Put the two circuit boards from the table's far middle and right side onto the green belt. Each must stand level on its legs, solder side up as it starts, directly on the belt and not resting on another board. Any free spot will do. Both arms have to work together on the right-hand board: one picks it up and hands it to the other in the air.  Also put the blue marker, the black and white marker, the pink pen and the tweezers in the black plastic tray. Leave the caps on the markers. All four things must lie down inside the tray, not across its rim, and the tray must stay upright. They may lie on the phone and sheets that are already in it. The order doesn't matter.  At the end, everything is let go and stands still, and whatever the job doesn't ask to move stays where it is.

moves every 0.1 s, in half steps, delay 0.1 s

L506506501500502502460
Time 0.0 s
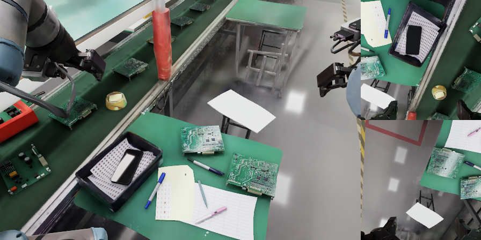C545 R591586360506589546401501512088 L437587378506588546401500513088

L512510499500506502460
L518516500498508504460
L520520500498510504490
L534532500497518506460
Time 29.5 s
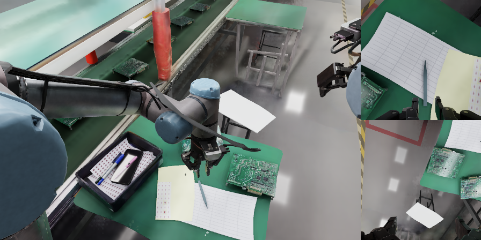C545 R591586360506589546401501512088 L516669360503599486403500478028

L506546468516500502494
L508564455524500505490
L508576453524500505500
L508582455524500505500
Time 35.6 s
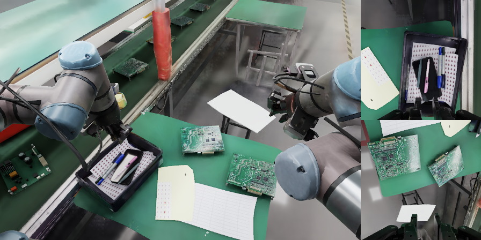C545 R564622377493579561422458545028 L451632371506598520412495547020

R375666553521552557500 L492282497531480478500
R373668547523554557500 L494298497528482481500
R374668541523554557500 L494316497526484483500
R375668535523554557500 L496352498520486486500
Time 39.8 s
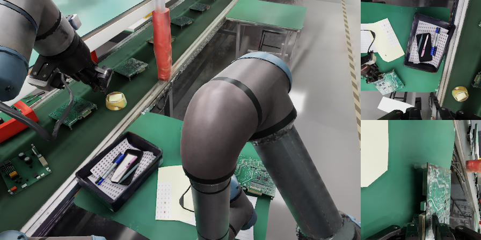C545 R523683399495554584497416554021 L449590371515590541406500534020

R498414548518500502479
R497404554520500500480
R498390552520500500482
R498378548520502500484
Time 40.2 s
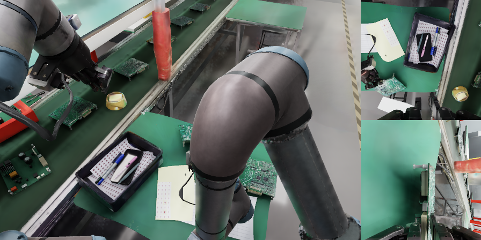C545 R523674404495548587497412548015 L449590371515590541406500534020

R468370550518492502486
R437366553516482502488
R388392557510466501489
R348420560506452501489
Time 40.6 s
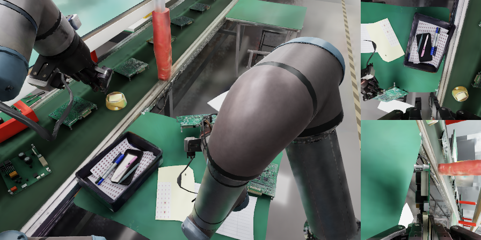C545 R519660411492542590496409542012 L449590371515590541406500534020

R317446562504442500490
R299464564502436500490
R291474563502432500490
R287482562500430500490
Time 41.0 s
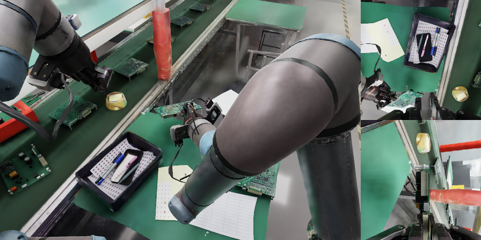C545 R499652418472540587487408538012 L449590371515590541406500534020

R285484562500430500490
R285486560500428500490
R285486560500428500490
R285488560500428500490
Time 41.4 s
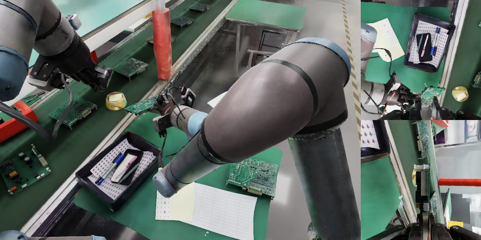C545 R473650426448540575476409533012 L449590371515590541406500534020

R289488561498430500490
R291490559498432500490
R310504553498440498490
R327516545497448496490
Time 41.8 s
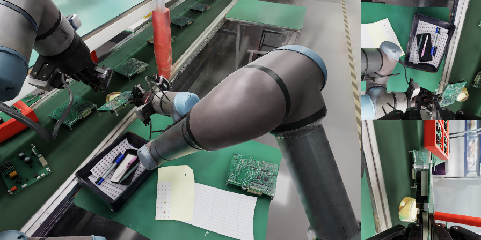C545 R447649433428541556468409525012 L449590371515590541406500534020

R359540535495462493490
R384560528495472491490
R409580519493482489490
R424592511494490487490
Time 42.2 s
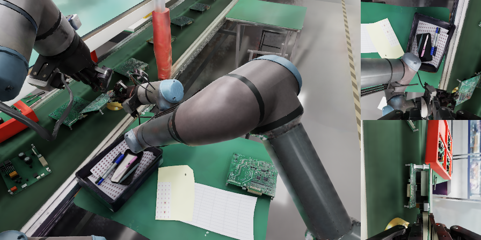C545 R429652438420544542461410520012 L449590371515590541406500534020

R445584505494494487490
R459574503495498489490
R474550501497498492490
R484532500
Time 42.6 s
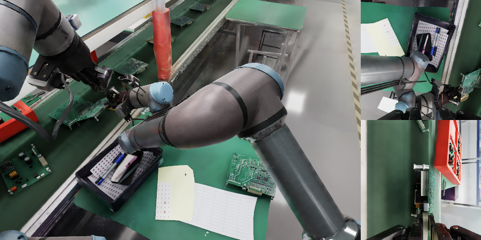C545 R421662439421549538456413521012 L449590371515590541406500534020

R490518499
R494510499
R496506500
R496504500
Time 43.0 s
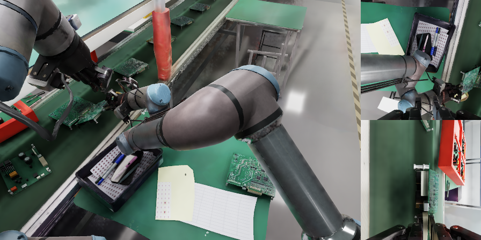C545 R420665440422550537454414521011 L449590371515590541406500534020

hold
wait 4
R500500498500508496490
R498502498503514490490
R496506498503514490490
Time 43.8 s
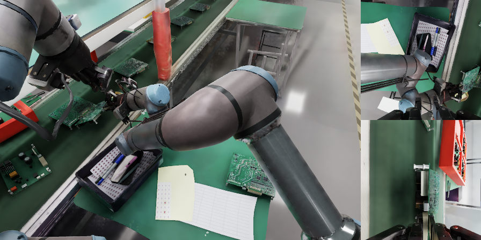C545 R419666440423551538454414522011 L449590371515590541406500534020

R496506498503512492490
R500510498501508492514
R504514497499504492509
R509520495497502490509
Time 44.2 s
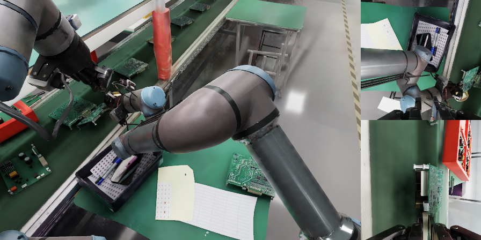C545 R419667439427553542452415523011 L449590371515590541406500534020

R513524494496500487509
R515532492494500485515
R517536492492500483510
R519544490490500483512
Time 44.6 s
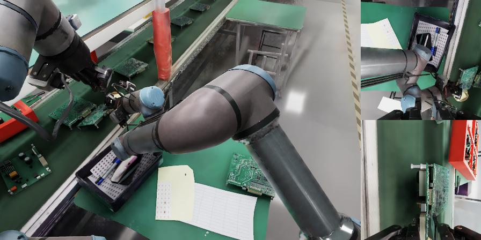C545 R420670439430558542448418525020 L449590371515590541406500534020

R519548490490500481512
R515552492490500483500
R513552494492500483500
R506550497494500485500
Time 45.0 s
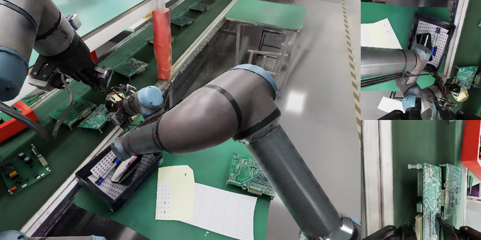C545 R422676438434564539442424528032 L449590371515590541406500534020

R502548498494500485500
R496544501495500489500
R494536503495500491500
R492528503497500494500
